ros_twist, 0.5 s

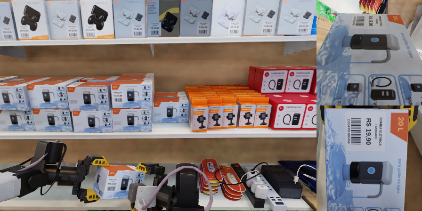R 208 -99 178, 54 84 -9, 38 -15 91, 93. L 247 13 176, 29 -92 -28, 41 -14 90, 80. Camera -321 -173 577, 96 1 -26, 1 -100 0

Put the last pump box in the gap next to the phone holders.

right_twist: {linear: {x: 0.005, y: 0.015, z: -0.013}, angular: {x: 0.04, y: -0.01, z: -0.02}}
right_gripper: {position: 0.094}
left_twist: {linear: {x: -0.002, y: 0.000, z: 0.001}, angular: {x: -0.01, y: -0.01, z: 0.00}}
left_gripper: {position: 0.040}
